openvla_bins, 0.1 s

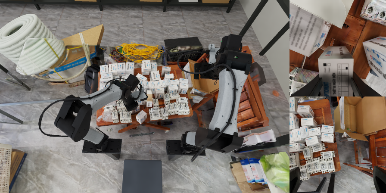R 283 -104 690, 3 0 100, 100 3 -3, 98. L -66 57 886, 21 40 89, 46 77 -45, 31. Camera 869, 0 -48 -88

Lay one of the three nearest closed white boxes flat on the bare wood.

128 128 128 128 128 128 255 128 124 121 128 128 127 65
